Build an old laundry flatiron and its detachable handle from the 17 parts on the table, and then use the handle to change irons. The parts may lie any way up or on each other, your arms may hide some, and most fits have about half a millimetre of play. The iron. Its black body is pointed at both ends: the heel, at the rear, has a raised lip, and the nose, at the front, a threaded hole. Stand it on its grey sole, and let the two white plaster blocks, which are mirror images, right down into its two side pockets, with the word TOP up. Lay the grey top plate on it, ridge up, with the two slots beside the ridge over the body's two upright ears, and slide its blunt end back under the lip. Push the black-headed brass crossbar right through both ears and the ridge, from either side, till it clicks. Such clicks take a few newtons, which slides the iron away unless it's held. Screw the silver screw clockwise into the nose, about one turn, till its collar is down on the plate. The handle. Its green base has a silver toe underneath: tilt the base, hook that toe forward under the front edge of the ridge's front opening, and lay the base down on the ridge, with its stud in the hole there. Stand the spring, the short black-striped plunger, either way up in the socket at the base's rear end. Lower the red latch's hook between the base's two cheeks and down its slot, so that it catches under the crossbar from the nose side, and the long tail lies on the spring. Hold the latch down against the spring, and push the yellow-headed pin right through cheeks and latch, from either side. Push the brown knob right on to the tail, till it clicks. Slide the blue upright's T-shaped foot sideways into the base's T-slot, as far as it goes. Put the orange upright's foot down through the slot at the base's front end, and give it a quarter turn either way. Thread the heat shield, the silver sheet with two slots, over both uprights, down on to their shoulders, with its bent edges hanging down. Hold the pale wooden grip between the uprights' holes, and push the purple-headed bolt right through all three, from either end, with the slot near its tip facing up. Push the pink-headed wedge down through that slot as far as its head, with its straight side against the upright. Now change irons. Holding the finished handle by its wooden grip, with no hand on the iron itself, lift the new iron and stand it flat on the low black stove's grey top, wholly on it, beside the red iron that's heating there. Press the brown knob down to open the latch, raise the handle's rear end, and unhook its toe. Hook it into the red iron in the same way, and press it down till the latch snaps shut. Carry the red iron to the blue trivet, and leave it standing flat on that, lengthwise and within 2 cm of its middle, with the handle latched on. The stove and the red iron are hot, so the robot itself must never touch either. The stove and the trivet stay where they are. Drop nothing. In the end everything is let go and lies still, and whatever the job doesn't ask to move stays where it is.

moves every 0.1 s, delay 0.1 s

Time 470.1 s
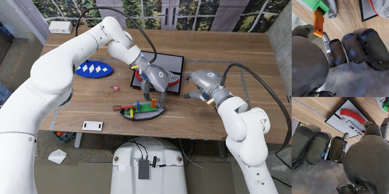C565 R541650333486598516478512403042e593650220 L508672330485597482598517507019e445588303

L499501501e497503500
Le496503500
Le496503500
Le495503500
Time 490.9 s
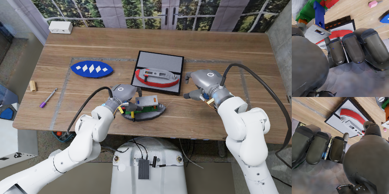C565 R541650333486598516478512403043e593650220 L492674328527596503489500599044e397642238

L499506500
L499506500
L499507500
L500508500
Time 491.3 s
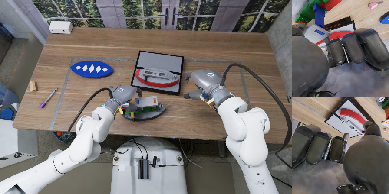C565 R541650333486598516478512403043e593650220 L492675328527596503489500599044e397642237

L500506500
L500506499
L501507499
L501509499
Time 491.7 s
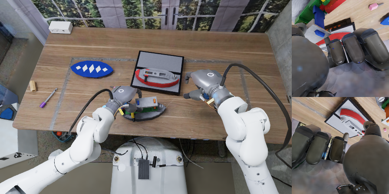C565 R541650333486598516478512403043e593650220 L492678329527596503489500599044e397643236

L501510500
L501509499
L500508499
L501508499
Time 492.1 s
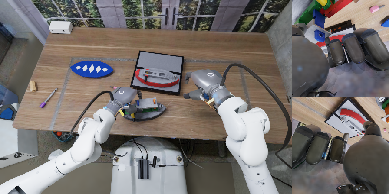C565 R541650333486598516478512403043e593650220 L492681329527596503489500599044e397643235

L501509500
L501509500
L500508499
L500508499
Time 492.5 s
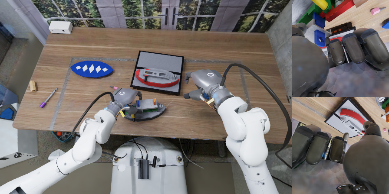C565 R541650333486598516478512403043e593650220 L492683329527596503489500599044e398644234

L500509499
L501509500
L501509499
L501507499
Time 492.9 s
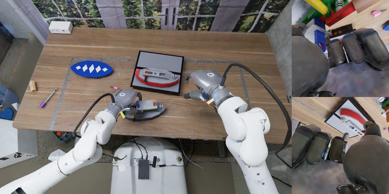C565 R541650333486598516478512403043e593650220 L492686329527596503489500599044e398644233

L501505499
L501502500
hold
hold
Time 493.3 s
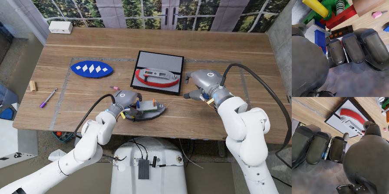C565 R541650333486598516478512403043e593650220 L492688329527596503489500599044e398644233

hold
L500501500500500500517
L500501500500500500517
L500500499500500500514
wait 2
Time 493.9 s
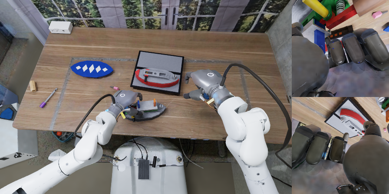C565 R541650333486598516478512403043e593650220 L492688329527596503489500599055e398644233

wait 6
L500490501
L500479502
L499463506
L497455508502499499500
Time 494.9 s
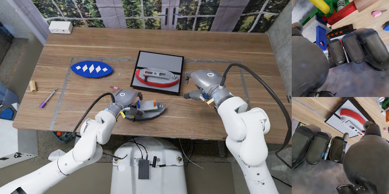C565 R541650333486598516478512403043e593650220 L492683328527596501489502599055e398644234

L479462511506492498500
L461473513509487497500
L445489511510482497500
L437496511511479497500
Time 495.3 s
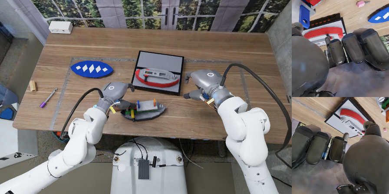C565 R541650333486598516478512403043e593650220 L481670333529595514476493597055e395641231

L434503510510478496500
L434506511509478496500
L432508512508476496500
L433509513508476495500
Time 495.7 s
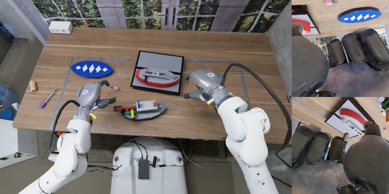C565 R541650333486598516478512403043e593650220 L456669338526589538447480583055e395641214

L434511514507476495500
L433512515507476495500
L434512516507476495500
L435513516506476495500
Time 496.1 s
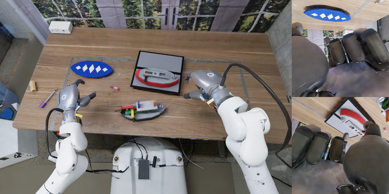C565 R541650333486598516478512403043e593650220 L430672344517582555422477558055e405648206

L435512518506476494500
L435511519507476494500
L435512519506477495500
L436513519505477494500
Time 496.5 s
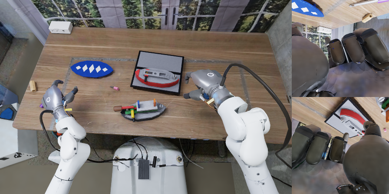C565 R541650333486598516478512403043e593650220 L404677351502576565406480527055e419656211

L435512519505478494500
L435512518504478494500
L435514518502479494496
L436515518501480494500
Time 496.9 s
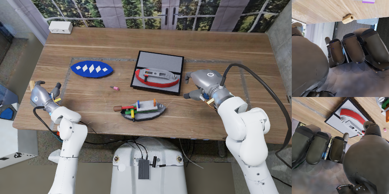C565 R541650333486598516478512403043e593650220 L379684358488573568401487496055e429659226

L436517516499482494500
L437518516498483493500
L440517515497485493500
L446516515497486493500
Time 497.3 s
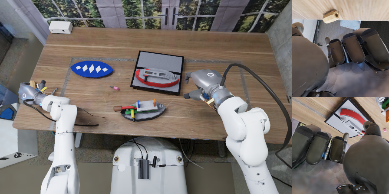C565 R541650333486598516478512403043e593650220 L354692363478576561404495472054e429655248

L457511512498489495500
L468508509499492496500
L484504505499496498500
L494500502
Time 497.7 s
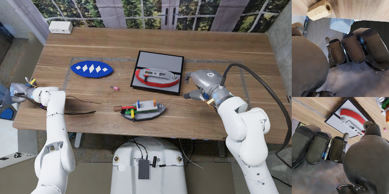C565 R541650333486598516478512403043e593650220 L339697367475579556409500460054e426647264

hold
hold
hold
L501506500501501500495
L503514499501501500495
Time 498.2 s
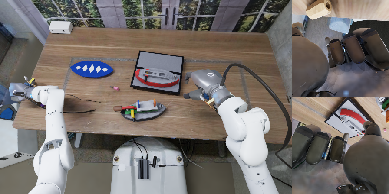C565 R541650333486598516478512403043e593650220 L338697368475579556409500459053e425646265

L504523496500501499495
L506527496
L504522498
L503518500
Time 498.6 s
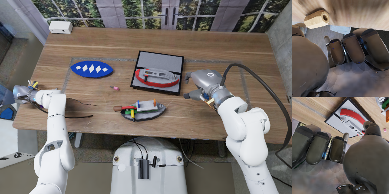C565 R541650333486598516478512403043e593650220 L339704367476579556408500460045e426646265

L501512503500501500492
L500512504500501500492
L499507502
hold
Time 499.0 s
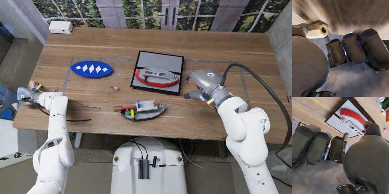C565 R541650333486598516478512403043e593650220 L339709368476579556408500461037e425645268

L500499500500499500464
L500499500500499500464
L501500501500500499477
L501501500500500499477
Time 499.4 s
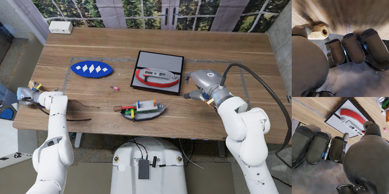C565 R541650333486598516478512403043e593650220 L339709368476579556408500461026e425644268

L501500500500500500477
hold
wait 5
L500490500
L500481500
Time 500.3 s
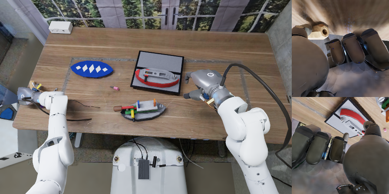C565 R541650333486598516478512403043e593650220 L339709368476579556408500461026e426645267

L513473499501502501490
L527471498502504501490
L546478495503507501490
L556483493503509502490
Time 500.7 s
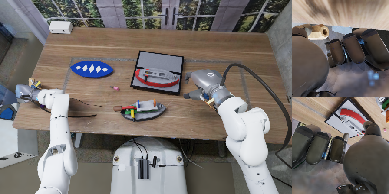C565 R541650333486598516478512403043e593650220 L346699367478578558407500464026e429650260

L563488491502510502490
L563487492503510502490
L563486491503512501490
L563487490502513501490
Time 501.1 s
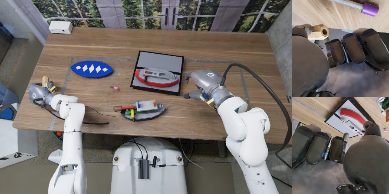C565 R541650333486598516478512403043e593650220 L370693364484575564403499477026e436658244

L562486488501514502490
L563487488501515501490
L562486487501517501490
L561485486501518501490
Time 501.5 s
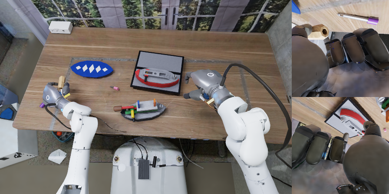C565 R541650333486598516478512403043e593650220 L395687360496574567400498496026e437660229

L560485484501520502490
L561486484501521501490
L561486483500522501490
L561485483500522502490
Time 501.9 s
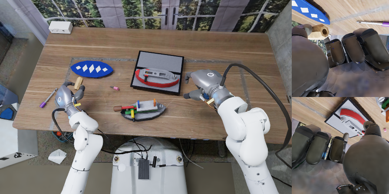C565 R541650333486598516478512403043e593650220 L419681354514573567403497524026e430659215

L559484482500523502490
L560486482499524501490
L559485482499524501490
L559485482500524501490
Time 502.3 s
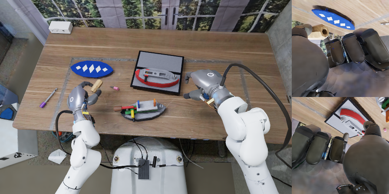C565 R541650333486598516478512403043e593650220 L443675347533574558416496554026e419655207

L559486482499525501490e465483502
L559487482498526502490e465483509
L558485483499527503490
L558485483499527502490
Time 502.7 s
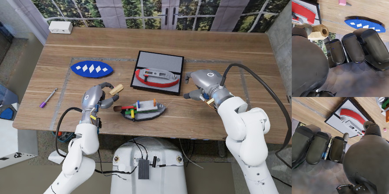C565 R541650333486598516478512403043e593650220 L467670339551576541441496580026e406649208

L555487484498528502490
L554487485498528502490
L543492489499523503490
L536499491499520503490
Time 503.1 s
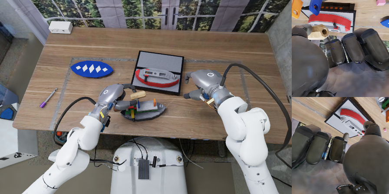C565 R541650333486598516478512403043e593650220 L490666332561578516476499597026e398645217

L520510496499511502490
L505517501500503501490
L500514501
L500506500
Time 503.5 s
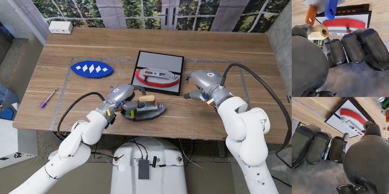C565 R541650333486598516478512403043e593650220 L497669330561579507489500599026e397644223

hold
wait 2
L499502500500500499490
L499504500500500498490
L498506499500499498490
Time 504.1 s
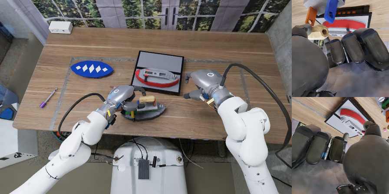C565 R541650333486598516478512403043e593650220 L498670330561579507489500599026e397644222

L499507499
L500508499
L500508500
L500508500
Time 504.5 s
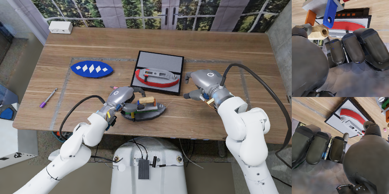C565 R541650333486598516478512403043e593650220 L497673330562578507488500599026e397644221

L500508500
L500508499
L500506499
L500506499
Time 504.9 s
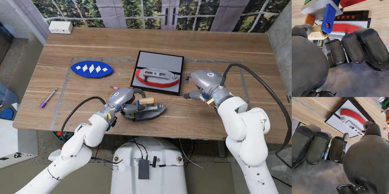C565 R541650333486598516478512403043e593650220 L497676330562578507488500599026e398645221

L500507500
L500508500
L500508500
L500508500
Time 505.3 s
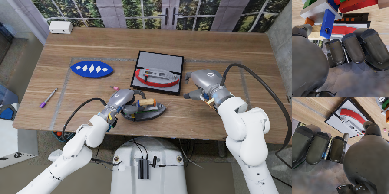C565 R541650333486598516478512403043e593650220 L497678330562578507488500599026e398645220

L500506500
L500506500
L500506500
L500508500
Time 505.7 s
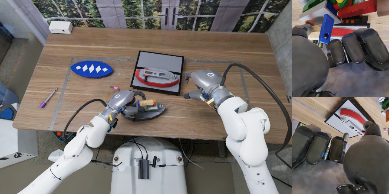C565 R541650333486598516478512403043e593650220 L497681330562578507488500599026e399645220

L500508500
L500507500
L500504500
hold
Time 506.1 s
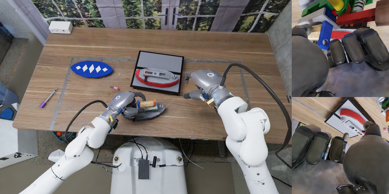C565 R541650333486598516478512403043e593650220 L497683330562578507488500599026e399646220

hold
hold
L500500500500500499517
L500500500500500499517
L499500500500500500512
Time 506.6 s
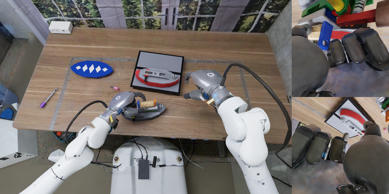C565 R541650333486598516478512403043e593650220 L497684330563578507488500599031e399646220

hold
hold
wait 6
L500490501
L500480502
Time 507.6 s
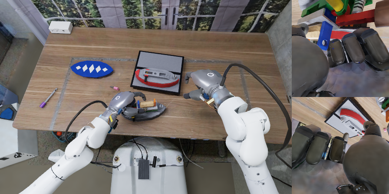C565 R541650333486598516478512403043e593650220 L497683330563578507488500599037e399645220

L495469504500499500500
L490462505
L470475505501494500500
L451491504500490500500
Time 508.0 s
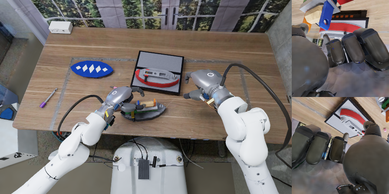C565 R541650333486598516478512403043e593650220 L494672331563577508487501599037e396643219

L438505502498489501500
L435506503499489502500
L433508503499488502500
L433510502498488501500
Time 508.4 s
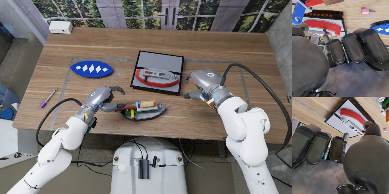C565 R541650333486598516478512403043e593650220 L471672332561578516472502596037e391636209

L433510502499487502500
L433509503499487502500
L435510502499487501500
L434511504499486502500
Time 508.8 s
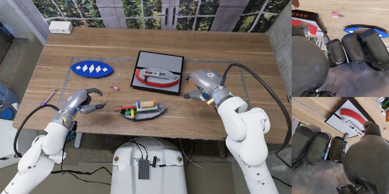C565 R541650333486598516478512403043e593650220 L446675333556579524457503590037e390631199

L434512503499486502500
L435512503500486502500
L435513503500485503500
L436514503500485503500
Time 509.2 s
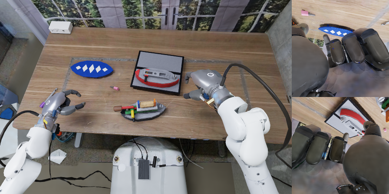C565 R541650333486598516478512403043e593650220 L420680334548581534440502580037e392631193

L436514503501485503500
L436515504501484503500
L436515505501484503500
L437514505501485503500e502507508
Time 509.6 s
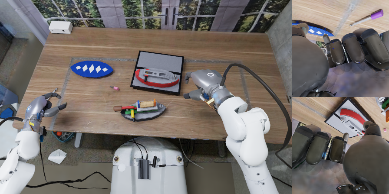C565 R541650333486598516478512403043e593650220 L395686335537582544425499566037e394633192

L438515506502485504500e502509512
L439517507502484504500
L447519508503486504500
L453520508504487504500
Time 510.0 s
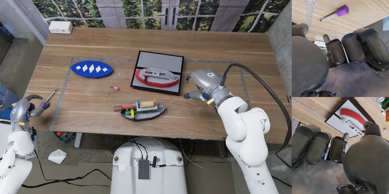C565 R541650333486598516478512403043e593650220 L371692338522582552413493548037e396637196

L466517507504490503500
L477513506503493502500
L490507504502497501500
L497503502
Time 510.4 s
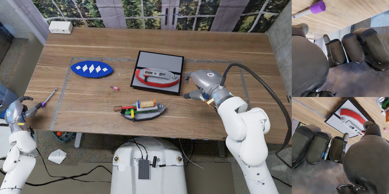C565 R541650333486598516478512403043e593650220 L357697340511580558408487536037e398641202

hold
hold
hold
L502508500
L503515500
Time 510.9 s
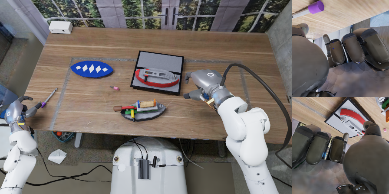C565 R541650333486598516478512403043e593650220 L357698340511580559408486536037e399642203

L503522500499500500496
L503524501
L503520502
L502516502
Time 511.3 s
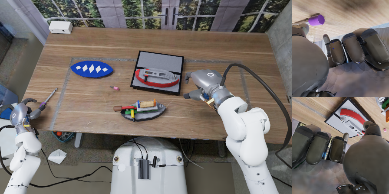C565 R541650333486598516478512403043e593650220 L358706340511580558408486536036e400644206

L501511503500501501492
L501511504500501500492
L501507502
L500502501
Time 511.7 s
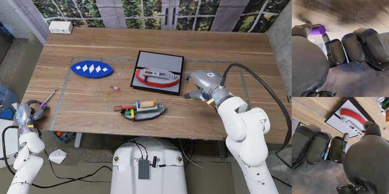C565 R541650333486598516478512403043e593650220 L358710341511581558408486537027e401645208

L500500500500499500474
L500500500500499500474
L501500501500500500487
L501500501500500500487
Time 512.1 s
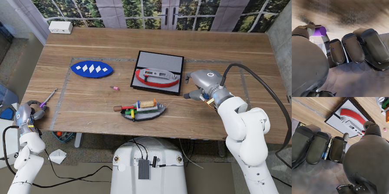C565 R541650333486598516478512403043e593650220 L358710341511581558408486536016e401646209

L500500500500500500487
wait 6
R492503500500498503500 L500490500
R483506499499495505500 L500481500
R471514498497492509500 L509470509497503503490
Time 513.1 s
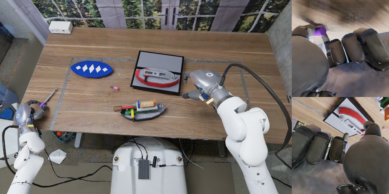C565 R538650333483597515480512403043e592651220 L359709342511581558408486536016e401645208

R461517498497489512500 L516465518494506505490
R453521497496487514505e494503501 L530462531492510508490
R448524496495486516505e494504505 L538466538490511510490
R452523497495486514506 L548468540488513509490
